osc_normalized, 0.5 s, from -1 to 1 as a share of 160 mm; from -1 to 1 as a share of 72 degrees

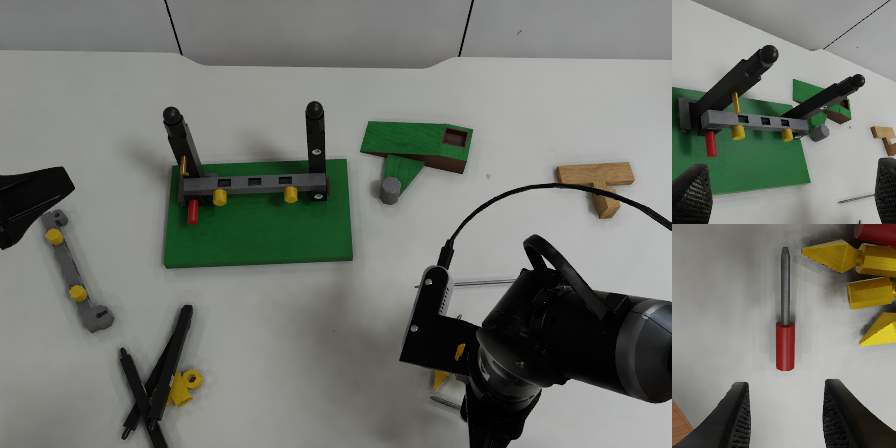R 146 -165 68, -3 -8 -100, 93 -36 0, 30. L 275 238 250, 71 -55 -44, -15 -73 67, 69. Camera 11 -14 700, 47 0 -89, 1 -100 0

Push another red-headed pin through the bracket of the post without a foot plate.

[-0.001, -0.011, -0.155, 0.000, 0.000, 0.000, 0.38, 0.000, 0.000, 0.000, 0.000, 0.000, 0.000, -0.39]
